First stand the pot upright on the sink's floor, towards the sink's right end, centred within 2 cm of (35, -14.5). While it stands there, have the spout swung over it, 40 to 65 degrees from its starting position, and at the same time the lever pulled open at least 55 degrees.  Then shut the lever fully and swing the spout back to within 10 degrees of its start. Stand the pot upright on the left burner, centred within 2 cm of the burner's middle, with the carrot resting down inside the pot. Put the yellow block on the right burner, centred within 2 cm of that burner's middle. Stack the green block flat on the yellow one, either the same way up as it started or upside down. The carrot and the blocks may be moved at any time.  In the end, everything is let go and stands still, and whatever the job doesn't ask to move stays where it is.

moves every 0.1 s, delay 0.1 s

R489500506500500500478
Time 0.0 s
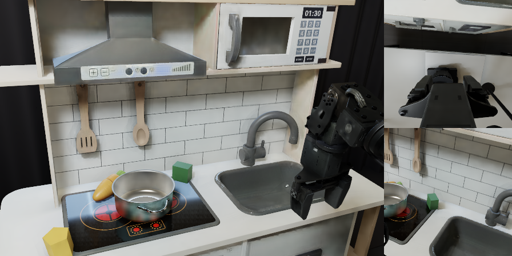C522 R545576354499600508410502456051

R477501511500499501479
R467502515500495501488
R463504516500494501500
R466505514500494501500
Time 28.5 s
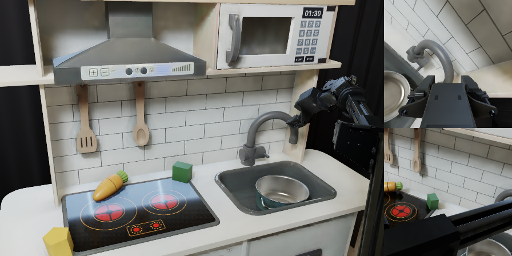C522 R562574446467561572455558432044

R489509515
R487513516
R486516515
R486514506
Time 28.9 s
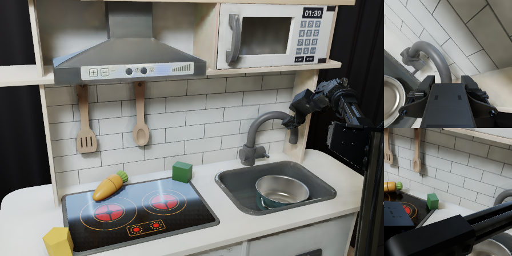C522 R559578452466562571456556430044

R487510498
R490504489
R493499484
R492492480
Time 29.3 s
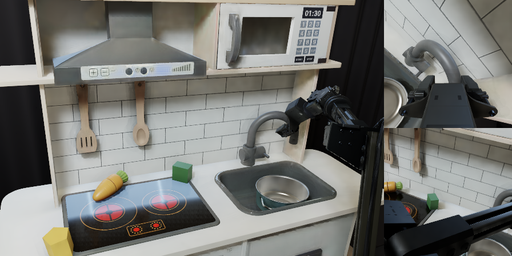C522 R557582450466563570456556429044

R490494477
R492493485
R490494487
R488496486
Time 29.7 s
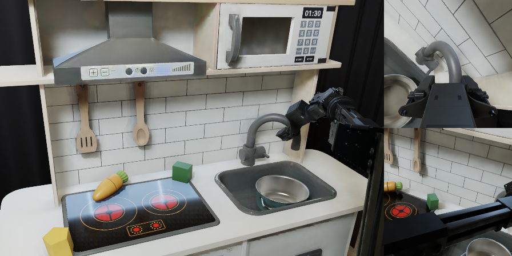C522 R556581443467562571456556430044

R487496485
R489495491
R490496493
R490496494
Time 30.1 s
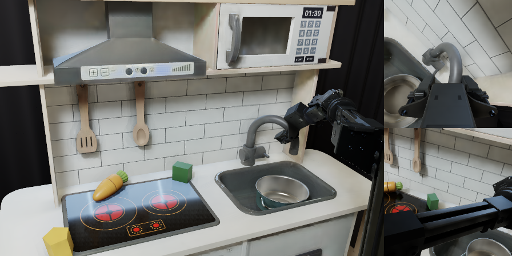C522 R554581440467562571456556430044

R488496493
R488497493
R488496493
R489497493
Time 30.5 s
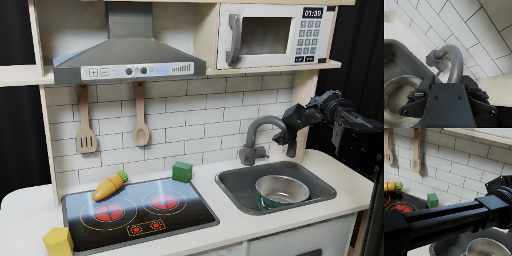C522 R552581437467562571456556430044

R491496495
R493496497
R494496498
R495497499
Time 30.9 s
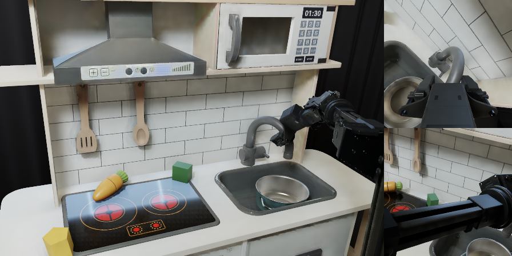C522 R551581436466562571457557430044

R495497499
R495497499
R495498499
R497499500
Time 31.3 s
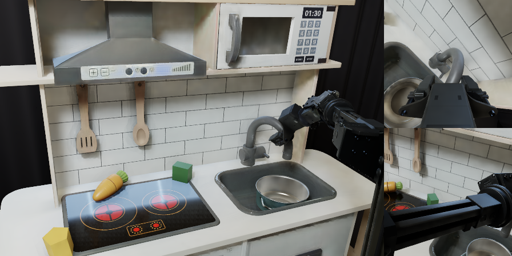C522 R550580436466562571457557430044

hold
hold
hold
R509495508
R518491517
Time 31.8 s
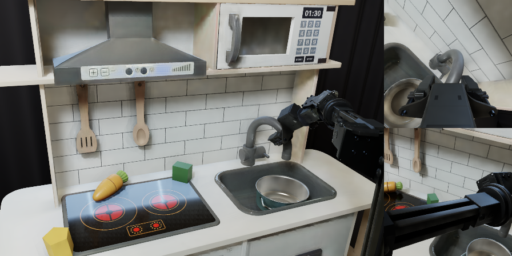C522 R549580436466561571458557430044

R523495522
R526504524
R527508526
R524508528
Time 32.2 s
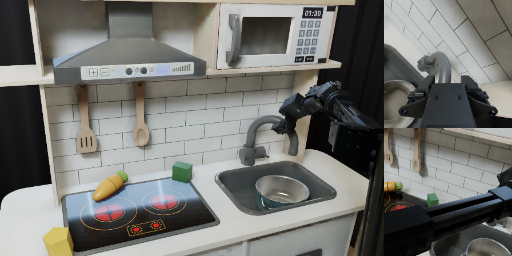C522 R553576444464560571459558430044

R517509527
R511511524
R510505505
R512499488
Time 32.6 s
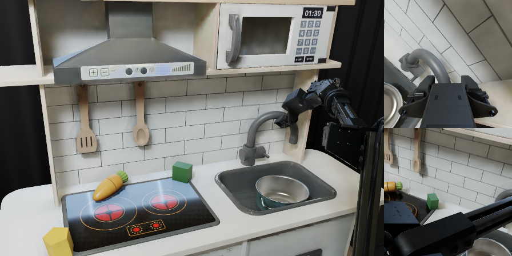C522 R556577453464560571458558430044

R512493474
R515487467
R514489473
R513493482
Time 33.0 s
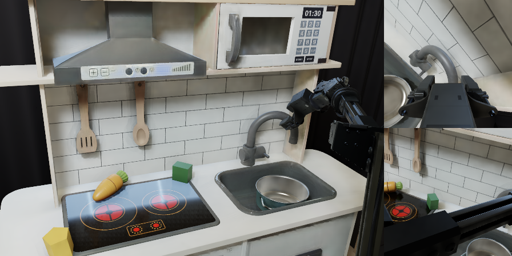C522 R558573444464561571458558430044

R509503488499505504500
R506508491498509507500
R501513494498513510500
R496516495498515512500
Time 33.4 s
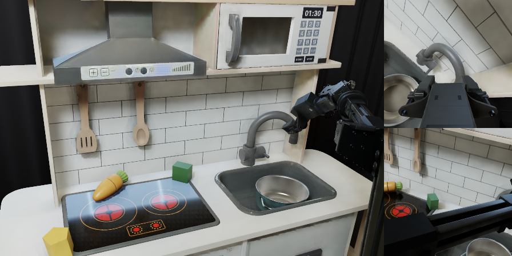C522 R558576441465560572450553432044

R494519496498515513500
R494520497498514512500
R493520497497513513500
R493521497497513513500
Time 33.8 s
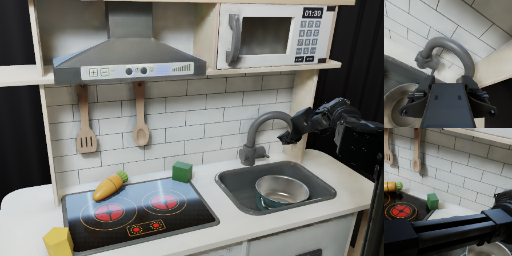C522 R557583440471556578427540445044

R494522497497513513500
R493523497498513512500
R493523500498514512500
R492523502497513512500
